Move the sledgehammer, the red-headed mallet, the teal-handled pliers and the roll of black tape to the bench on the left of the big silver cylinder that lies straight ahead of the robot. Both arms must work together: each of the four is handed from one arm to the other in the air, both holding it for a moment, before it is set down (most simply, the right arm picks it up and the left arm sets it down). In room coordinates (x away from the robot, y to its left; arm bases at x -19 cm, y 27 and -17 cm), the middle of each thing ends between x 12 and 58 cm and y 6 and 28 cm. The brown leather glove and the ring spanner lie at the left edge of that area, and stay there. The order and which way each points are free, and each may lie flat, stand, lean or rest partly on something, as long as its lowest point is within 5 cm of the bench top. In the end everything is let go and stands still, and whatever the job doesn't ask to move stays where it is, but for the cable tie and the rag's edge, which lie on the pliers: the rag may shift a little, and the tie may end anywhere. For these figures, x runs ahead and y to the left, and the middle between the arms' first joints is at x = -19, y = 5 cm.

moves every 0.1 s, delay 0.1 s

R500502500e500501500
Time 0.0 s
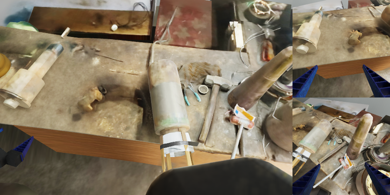C562 R607599297456558569585503552104e627576189 L402630292520557579597501475103e403595174

R499506500498501501500e502503502
R498512499495502503500e504506504
R495518498493502505500e505509507
R494524498491503505500e506511508
R492529498489504506500e508513511
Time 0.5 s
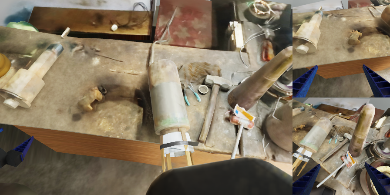C562 R607605297456561566587511548104e628579191 L402630292520557579597501475103e403595174

R490532498487504506500e509515514
R489534498486505506500e509516516
R487535497485505505500e509517518
R486537497484506504500e509518520
R485537497484506503500e508517521
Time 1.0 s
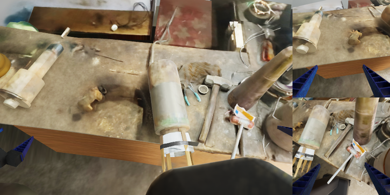C562 R603623296455572554589531532104e633587199 L402630292520557579597501475103e403595174

R485536497484507502500e507517522
R486535497485508501500e506516524
R487533498486508499500e505515525
R488530499486508497500e505513527
R489527500488509496500e504511528
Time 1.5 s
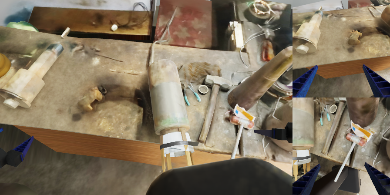C562 R597641295461584538592539507104e636595210 L402630292520557579597501475103e403595174

R492524501490510494500e502510526
R494521502491510493500e502508526
R495518504493509493500e501506525
R497515505495509493500e500504523
R499512505497510493500e499503520
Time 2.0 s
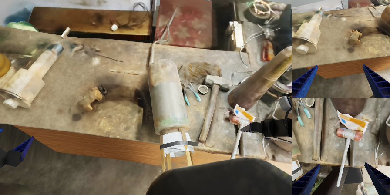C562 R595653297478593529594528481104e638599223 L402630292520557579597501475103e403595174

R500509506499510493500e499502519
R500506506499509493500e499501518
R501504507500507494500e499500517
R501502507501506495500e499500512
R501501505501506496500e499500509
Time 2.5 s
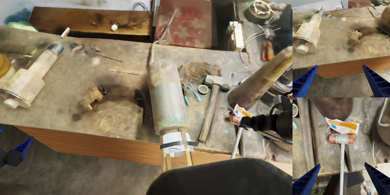C562 R596656300494595530592517464104e638599232 L402630292520557579597501475103e403595174

R500501504501504497500e499500507
R500501502e500500503
Re500500500
hold
hold
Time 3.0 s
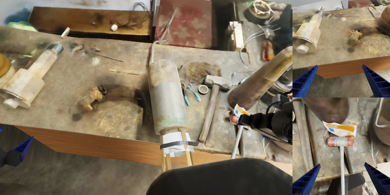C562 R596657301499595531590514460104e638600235 L402630292520557579597501475103e403595174

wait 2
R500508502501500500460
R499517504501500500460
R498527505499500500460
R498532507499500500471e499503504
R499527507500500500483
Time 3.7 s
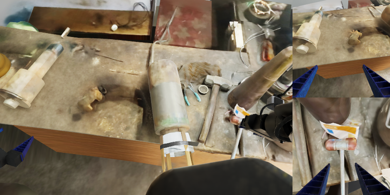C562 R596664304500595532591514460054e637601235 L402630292520557579597501475103e403595174

R499522505500500500494
R499518505
R499517505
R499510503499500501460
R499503501499500501460
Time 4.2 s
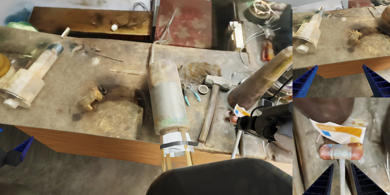C562 R596674306500595532591513460035e637604237 L402630292520557579597501475103e403595174

R500500501500501501472
R500500500500501500488
R500500500500501500488
R500500500500500500488
hold
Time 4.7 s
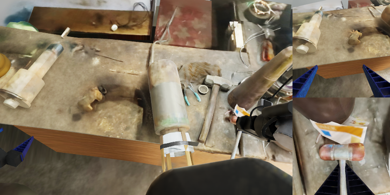C562 R596675307499595531591514460013e636604237 L402630292520557579597501475103e403595174

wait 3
R500489499 L509499503499500495460
R499478498 L519497506498500491460
R490459501502498503490 L531495509496501486460
R482447502502497506490 L540494511495502482470
R467447508502495511490 L543494513495502480482
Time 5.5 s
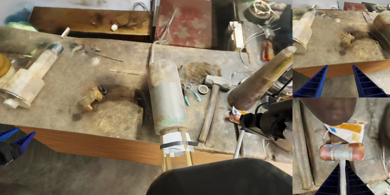C562 R593664305496595530590517461013e637600238 L411628294530557577595483475053e401593178

R454452513502494516490 L544494513495501480494
R449456515503493518490 L544494513494501480500
R448457516503493519490 L544494513494502480500
R445460515502492521490 L543494513495502480500
R444462516502492523490 L543494513495501480500
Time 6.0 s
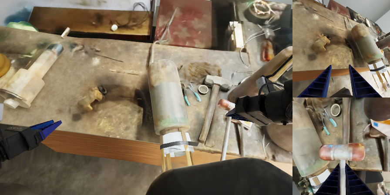C562 R569641311464588530585545472013e635598247 L435625300552550569582447477041e396589188

R442467515502491524490 L544494513495501480500
R442471514502491525490 L545494512494501479500
R443475513501491525490 L544494512494501479500
R445477513501491525490 L544494512495502480500
R446479512501491525490 L544494512495502480500
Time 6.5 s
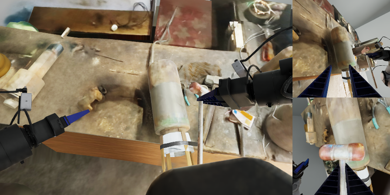C562 R540627318426563524562578487013e627609259 L457621306569534564555418484041e393589199

R446481512501491525490 L544493513494502480500
R447483512501491526490 L545493513494502479500
R447483511500491526490 L545492513495501479500
R450485511500491524490 L544492512495501480500
R452484511500491523490 L544492511495502480500
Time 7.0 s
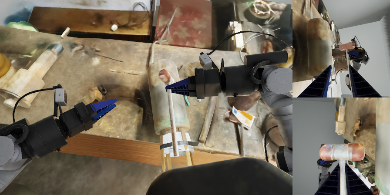C562 R513620325403524511524597499013e609627268 L480617312579513560521402494041e393600213

R464487508499494518490 L535494509496502484500
R475490505499496513490 L526496507497501488500
R488493503500498507490 L513497505499500494500
R495494501 L504500501
R499495500
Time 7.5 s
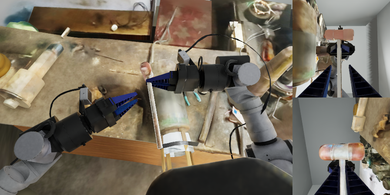C562 R499617329400501503501600500013e593634273 L493615315581500558500400500041e397612222

R499495499
R500495499
R500495499
R499496500
R499497500
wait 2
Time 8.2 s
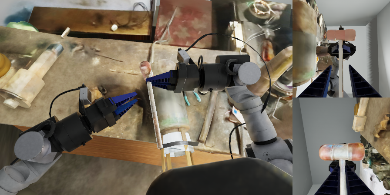C562 R499615329400500503500600501013e593634273 L493615315581500558500400500041e397612222

hold
L508500505
L515500511
L519499513
L520499515
L519499513
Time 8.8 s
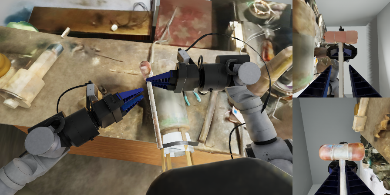C562 R499615329400500503500600500013e593634273 L499615320581500558500400500041e399613228

L517499512
L509500507500501500460
L503500502500500500460
L500500500500500500474
L501500499500500500488
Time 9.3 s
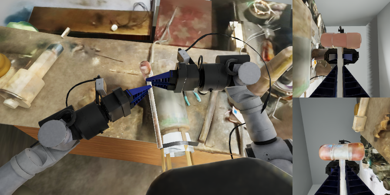C562 R499615329400500503500600501013e593634273 L504615323581499558499400500013e401613235

L501501499500500500488
L501501499500500500488
hold
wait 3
R500500500500500500519
R500500500500500500519
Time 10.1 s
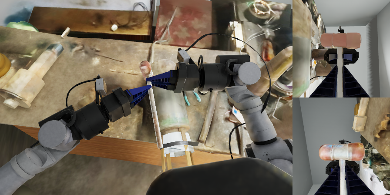C562 R499615329400500503500600500015e593634273 L504615323581499558500400500013e401613235

R500501500500500500514
R501503500 L500496501
R501503500 L499496501
R501503500 L499497501
R500503500 L499498501
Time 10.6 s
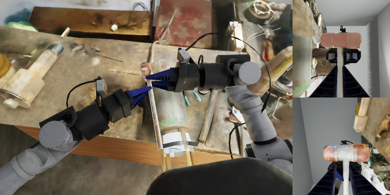C562 R499614329400499503499600501030e594633273 L505615323581500558500400500013e401612235

R515503500 L493501504499500504490
R529502500500500498500 L486504508498500508490
R539505501501504489526 L475508514498499516490
R540507499501506481526 L468511517497500521490
R533507497502507477515 L461511522497499524490
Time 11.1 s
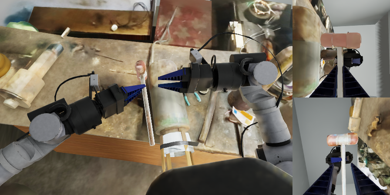C562 R511617328401510506510599500048e602630271 L498618326581514557516401503013e398600237

R524509496502507476500 L459512523496499525490
R519508495503507476500 L460514524496499525490
R518508495503507476500 L462514525497499525490
R517507495503506476500 L465517525497499525490
R517508494502506476500 L468519526496499525490
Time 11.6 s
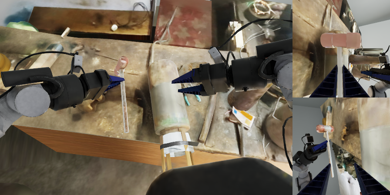C562 R524621326416551520551586496056e617614271 L479627338565552555558419508013e401579244

R518508496502507476500 L473523525496499524490
R520509497502506476500 L476523526497498524490
R521511498502506476500 L480527526496498524490
R522513500502507476500 L483529526496499525490
R523515501502507476500 L487533527496499525490
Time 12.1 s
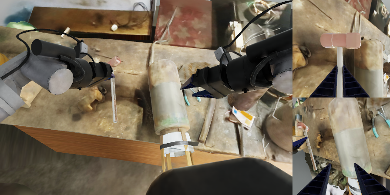C562 R535627325449581529582556486056e618598276 L468641350534578552588453513013e413575259

R525517503502506476500 L489535527496499524490
R527522506502506475500 L490537526496499524490
R529525508502507476500e485482512 L489537526496499525490
R533531513501507476500e487485510 L490533524497499522490
R540536518501508476500 L490530522498498519490
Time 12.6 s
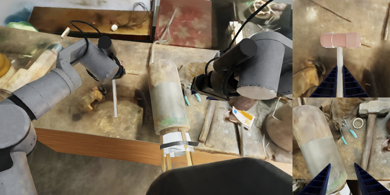C562 R550638328493594534596516475056e611590283 L465660363497588546599497513013e437581276

R539542520500507479500 L489526514499498513490
R539544522500506481500 L490524508499498508490
R533537518500505485500e490501505 L490520505500498504490
R526530513500504488500e492496505 L493520502
R514513509501502493500 L493511501
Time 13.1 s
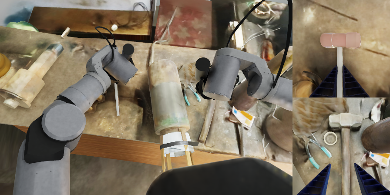C562 R568658337528590533593484465056e605592287 L464673368482587545598513515013e455591280

R504504502 L494504501
L495502500
L496501499
L497501499
L497502499
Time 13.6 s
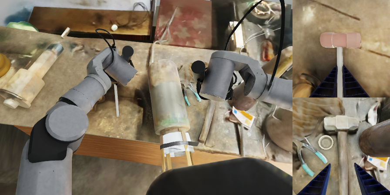C562 R570660338531589533592481465056e604591288 L463674369481587546598513515013e455593280

L497502499
L497501499
L498501499
L498501499
L499501499
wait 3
R504512502 L499501500499500500520
R507523503 L499501500499500500520
R509530503 L501499500500500500516
R507528504 L504498501
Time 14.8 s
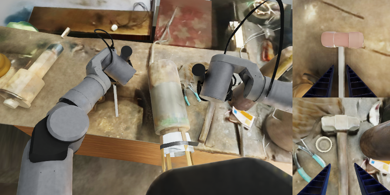C562 R572666339532589534591481464056e605593287 L462675369480587545598514516031e456594280

R507525504e501504499 L502498502
R507522505e500502500 L501498502
R505511504499501501460
R501503501499500501460
R499501499500500500460
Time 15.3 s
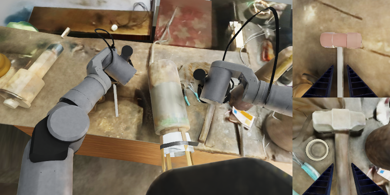C562 R575675342531589533591481464037e605595287 L462675369481587545598514515032e456593280

R500501499500500500471
R500501499500500500471
R500501499500500500471
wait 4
R499496499 L502492495
R499491499 L504483491
R498480498 L506470486501501498525
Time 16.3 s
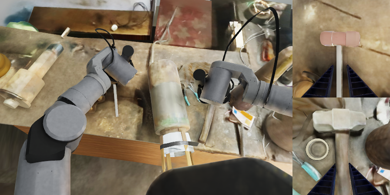C562 R575675341531589533591481464031e605595287 L463674368481587545598513516032e455592280

R497469501 L509462480501501495525
R491458504503499504490 L508462480502501489514
R486453502503498508490 L509466482503502483500
R475449499504496515490 L504472483503501481500
R467448497504495520490 L504476484503501480500
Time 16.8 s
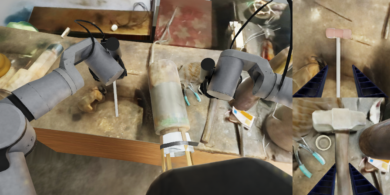C562 R571660338524592532593488465030e609588285 L466654359498588548599494515056e433578274

R460449496505495524490 L503479485503501480500
R459450496505495526490 L503478486503501481500
R459456496504495527490 L504478485503501481500
R460461497504495526490 L504478486503500480500
R460467498505495526490 L505480486503500481500
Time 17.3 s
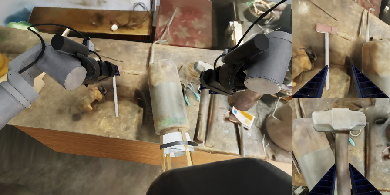C562 R551639334480591537591531474030e619580276 L468642351530581551590458513056e414577261

R461470498505495527490 L506481486503500481500
R462473497504495527490 L508482485503500481500
R462474498504495526490 L508483486503500481500
R461476498504495526490 L511484485503501481500
R461477499504495527490 L511485486503500481500
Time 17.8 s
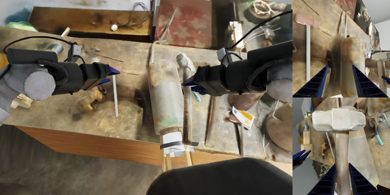C562 R531628332438569538569570485030e626583267 L472631344557562554570429509056e404582249

R462479499503495528490 L513486486503500480500
R463480499503496527490 L514487485503500481500
R465480501503497526490 L515488485502500481500
R466479501503497526490e484561501 L517488485502500481500
R471481502502497523490e479560499 L518489486502500481500
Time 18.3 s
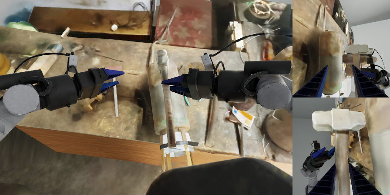C562 R512622329411532533532595495030e625601266 L480622337575536556540408505056e399591240

R476482503501498520490 L519489485503500480500
R481484503501499516490 L519490486503500481500
R484486502501499514490 L519491486502501481500
R490487503502499510490 L515492489502501485500
R493489503501499507490 L510495491501500489500
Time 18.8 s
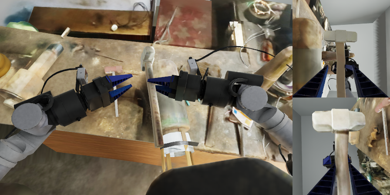C562 R501618329405506529506600499030e616623265 L489616330583508555509400500056e399607235

R497489504501500505490 L505497496500499495500
R499491503 L502500498
R501491503
R500491502
R500491502 L500502500
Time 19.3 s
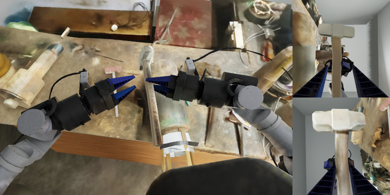C562 R499618329404501528501600499030e612627265 L492614328583500556500400500056e400613233

R500490502 L500502500
R499492501
R499495501
R500497500
R500498500
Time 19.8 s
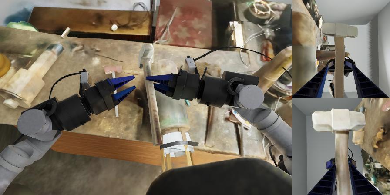C562 R499616330404500528500600500030e612627265 L492614328583500556500400500056e400613233

hold
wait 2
L507500505
L514500511500501500500
L520498515
L521498517
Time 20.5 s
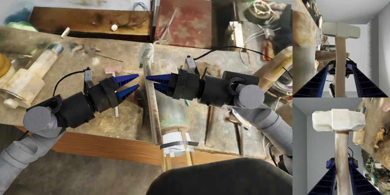C562 R499616330404499528499600500030e612627265 L495615330583501555500400500056e401613236

L519499514
L516500512
L509500507501500500460
L503499502501501500460
L500499501500500500460
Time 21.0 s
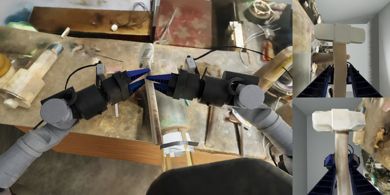C562 R499616330404499528499600500030e612627265 L503614336583500555500400500043e406614244

L500499501500500499471
L500499500500500499471
L500499500500500500471
hold
hold
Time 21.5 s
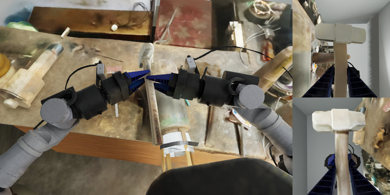C562 R499615330404499528499600500030e612627265 L503615336584500555500400500030e406614244

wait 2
R500501500500500499518
R500501500500500499518
R500501500500500500516
R500504500 L500497500
R500505500 L500496500
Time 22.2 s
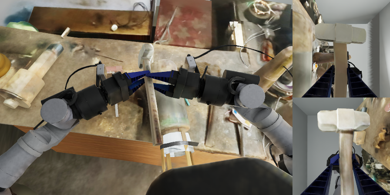C562 R499614330404498528499600501047e612627266 L503615336584501555501400500030e406614244

R501505500 L500497500
R501504500 L500497500
R511502497 L497499501500500501490
R522501495 L494501501500500503490
R535503496500501493477 L488505503499499507490
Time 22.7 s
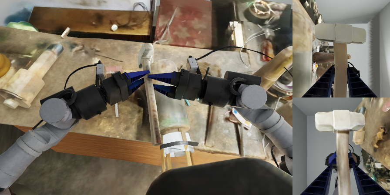C562 R502615329404499528499600500048e614625264 L503615336584501555502400500030e405613244

R542506497500502487476 L484509504498499510490
R536506502500502483486 L479511505498500514490
R528509505499502480500 L475512506498500516490
R523508507501502479500 L471516508498499519490
R521508507501502479500 L470520509497498522490
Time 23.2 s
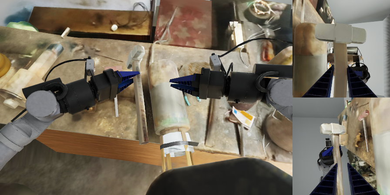C562 R520620330409526532527596497025e627608260 L493621338581522555524403503030e402600245

R521509507500502479500 L473524510497498524490
R521508507500502479500 L476526512497499525490
R522510509500502479500 L482531512496499526490
R523511510500502479500e493483512 L485532514497498526490
R524514511500502479500e491489513 L495534514497499525490
